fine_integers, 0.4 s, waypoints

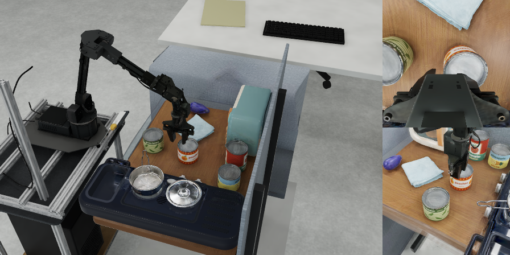R 341 -8 80, 2 -1 -100, 100 0 2, 28. Camera 658 -913 956, -22 72 -66, 96 29 0
34076,-770,7984,22117,22094,129,2776

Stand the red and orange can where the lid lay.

33918,-633,5982,22132,22135,61,0
